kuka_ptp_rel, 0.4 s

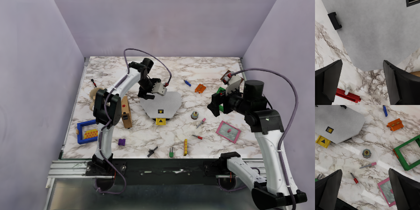R joints 8 51 71 -55 -17 -12, 232 -225 290, 72 40 -56, 49 -87 0, 82. L joints -25 123 109 -65 20 83, 409 88 92, 3 -39 -92, -93 32 -16, 71. Camera -162 46 951, 50 -1 -87, -1 -100 1

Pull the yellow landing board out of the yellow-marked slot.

L: PTP_REL {A1 -6.05, A2 -5.16, A3 -3.94, A4 -0.54, A5 -8.25, A6 -20.09}
L: GRIP(71.7)
